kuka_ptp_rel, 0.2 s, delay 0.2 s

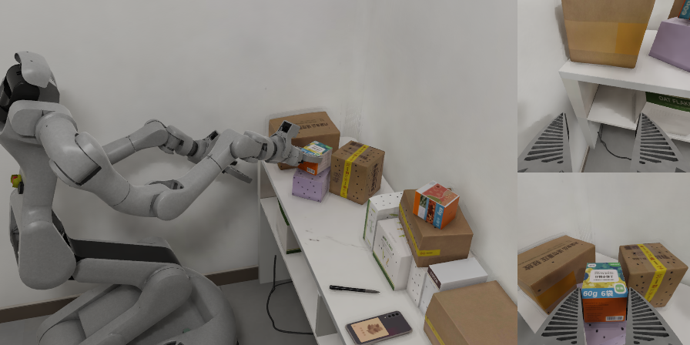R joints -38 3 -13 -82 0 -54 9, 657 -22 160, 80 31 -51, 35 -94 -1, 76. L joints 67 1 1 -102 -1 54 0, 517 220 -12, 77 -2 -63, -2 -100 0, 119. Base. Camera -287 -1488 1275, 38 73 -56, 89 -46 0

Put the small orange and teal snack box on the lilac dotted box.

R: PTP_REL {A1 -0.07, A2 0.28, A3 0.00, A4 0.83, A5 -0.04, A6 0.93, A7 -0.28}
R: GRIP(73.4)
